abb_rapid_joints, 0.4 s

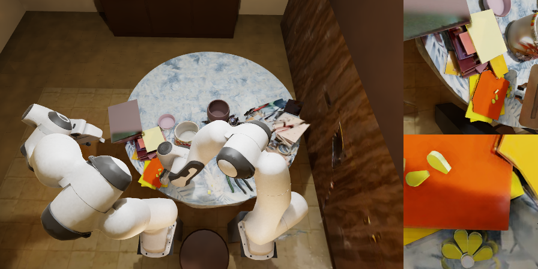R joints 31 31 24 -130 -27 153 56, 269 189 48, -4 -3 -100, 91 -41 -2, 22. L joints 5 -10 43 -131 -13 103 98, 313 525 307, 0 -47 -88, -2 -88 47, 78. Camera -106 29 1221, 46 1 -89, 2 -100 0
T_ROB_R: MoveAbsJ [31.2,31.2,24.0,-129.7,-26.8,153.4,55.7], vmax, fine, tool0;
T_ROB_R: g_MoveTo 22.0;
T_ROB_L: MoveAbsJ [5.3,-9.8,42.8,-131.5,-12.7,102.9,97.7], vmax, fine, tool0;
T_ROB_L: g_MoveTo 78.0;

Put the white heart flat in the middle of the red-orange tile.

T_ROB_R: MoveAbsJ [30.7,27.7,23.6,-135.1,-29.0,158.0,53.9], vmax, fine, tool0;
T_ROB_R: g_MoveTo 22.6;
